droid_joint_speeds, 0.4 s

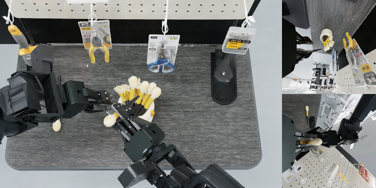R joints -15 -33 56 -114 16 12 -9, 447 63 286, 72 69 2, 47 -51 72, 13. L joints -24 29 -16 -92 145 52 70, 475 97 272, 25 -68 -68, 20 -65 73, 23. Camera 132 -9 1143, 39 2 -92, 5 -100 0

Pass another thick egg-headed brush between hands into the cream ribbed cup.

[0.05, 0.09, -0.18, -0.08, -0.38, 0.19, 0.12, 1.00, 0.06, 0.11, 0.08, 0.01, -0.47, 0.19, -0.22, 0.77]
